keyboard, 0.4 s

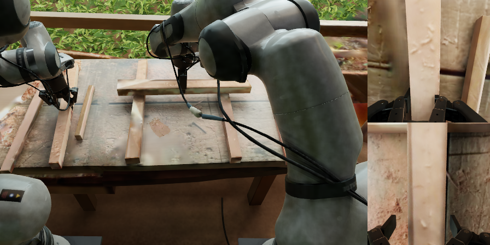R 5 742 844, 0 100 0, 4 0 -100, 88. L -450 778 746, 0 100 0, 99 0 15, 39. Camera 797, 1 75 66, 100 -2 0

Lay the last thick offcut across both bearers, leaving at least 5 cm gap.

R> d1 r20 L> r18 x39
